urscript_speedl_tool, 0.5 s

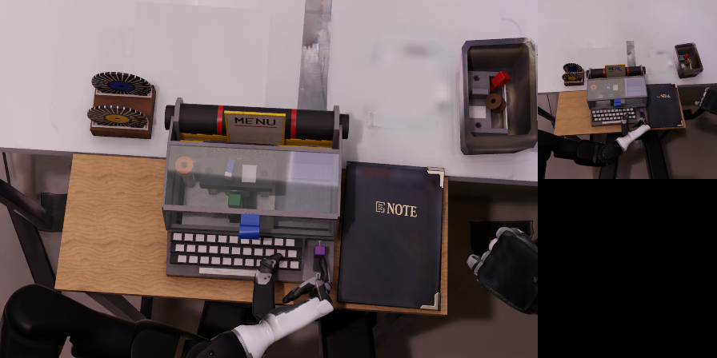R 311 1132 201, 0 100 6, -79 -4 61, 53, tips -29 84 163, -32 153 177, -34 100 113, -51 109 108, -70 116 101. L 42 1215 233, -5 17 98, 98 21 1, 56, tips -11 98 154, -11 178 147, 8 124 97, 22 122 94, 44 125 93. Camera 1267, 0 96 28, 100 0 0

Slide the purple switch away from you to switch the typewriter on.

speedl(in_tool([-0.001, 0.000, 0.000, 0.02, 0.01, -0.01]), a=5) # right
rq_move(24) # right
set_thumb([0.000, 0.000, 0.000]) # right
set_index([0.000, 0.000, 0.000]) # right
set_middle([0.000, 0.000, 0.000]) # right
set_ring([0.000, 0.000, 0.000]) # right
set_little([0.000, 0.000, 0.000]) # right
speedl(in_tool([0.027, -0.075, -0.086, 0.01, 0.00, 0.00]), a=5) # left
rq_move(4) # left
set_thumb([0.000, 0.000, 0.000]) # left
set_index([0.000, 0.000, 0.000]) # left
set_middle([0.000, 0.000, 0.000]) # left
set_ring([0.000, 0.000, 0.000]) # left
set_little([0.000, 0.000, 0.000]) # left
